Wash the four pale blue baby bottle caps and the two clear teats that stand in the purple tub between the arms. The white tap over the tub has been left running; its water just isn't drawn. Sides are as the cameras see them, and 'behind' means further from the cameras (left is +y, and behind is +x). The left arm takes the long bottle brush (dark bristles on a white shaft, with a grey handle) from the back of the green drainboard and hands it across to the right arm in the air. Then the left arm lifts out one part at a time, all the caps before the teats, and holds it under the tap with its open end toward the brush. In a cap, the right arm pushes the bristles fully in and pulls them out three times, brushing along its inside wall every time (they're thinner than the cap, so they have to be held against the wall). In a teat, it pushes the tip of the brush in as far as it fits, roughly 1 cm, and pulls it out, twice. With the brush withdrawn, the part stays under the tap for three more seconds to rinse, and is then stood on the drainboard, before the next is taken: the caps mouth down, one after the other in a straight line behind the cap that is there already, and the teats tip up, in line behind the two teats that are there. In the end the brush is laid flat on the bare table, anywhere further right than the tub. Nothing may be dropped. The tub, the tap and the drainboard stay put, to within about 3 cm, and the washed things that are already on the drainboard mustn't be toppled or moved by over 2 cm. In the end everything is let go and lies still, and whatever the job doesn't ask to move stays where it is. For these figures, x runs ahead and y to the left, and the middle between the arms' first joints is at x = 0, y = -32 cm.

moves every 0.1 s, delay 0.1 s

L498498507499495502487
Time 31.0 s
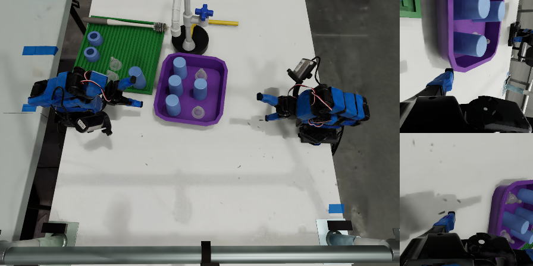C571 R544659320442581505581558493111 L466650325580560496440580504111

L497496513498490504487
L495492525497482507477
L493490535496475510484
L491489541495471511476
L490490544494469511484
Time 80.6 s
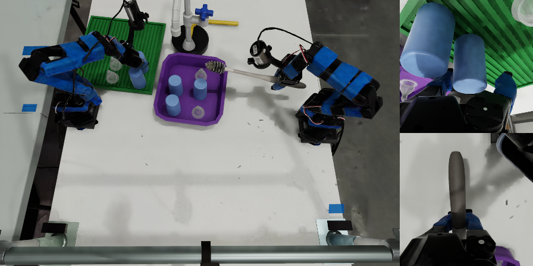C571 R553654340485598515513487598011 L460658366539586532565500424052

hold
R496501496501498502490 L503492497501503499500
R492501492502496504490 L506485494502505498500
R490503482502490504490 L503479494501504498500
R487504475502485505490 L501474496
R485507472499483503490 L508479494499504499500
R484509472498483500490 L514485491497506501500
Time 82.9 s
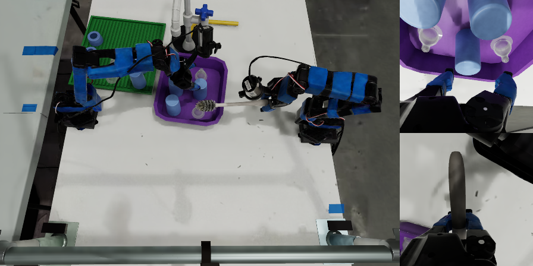C571 R544658325476597508486488598011 L501650342551586507514500401052

L502498498
L501499498
hold
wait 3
L503508500499499501500
L507515501498497501500
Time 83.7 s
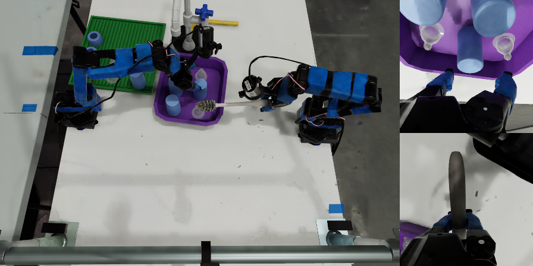C571 R544658325476597508486488598011 L502650341551585506513500401052

L509519501
L511519502
L508515506500498500500
L504510510500496500500
L502503508500497499460
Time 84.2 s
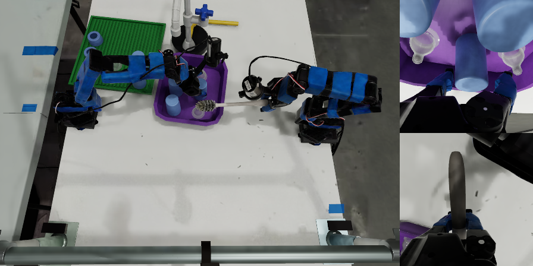C571 R544658325476597508486488598011 L506659342550586506513500401052

L501501504500498499460
L500500503500498499461
L500499502500498500462
L499499502499498500462
L499500503500498500462
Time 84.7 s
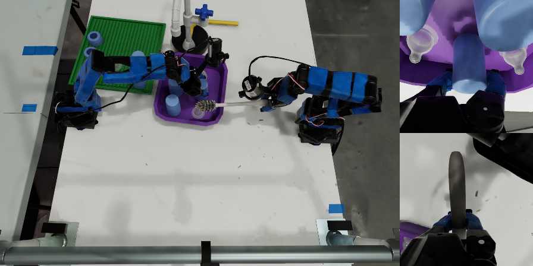C571 R544658325476597508486488598011 L507659342551585506513500401039

L499500502
hold
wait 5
L499495501500499498490
L499488502500498495490
L498486506497491491490
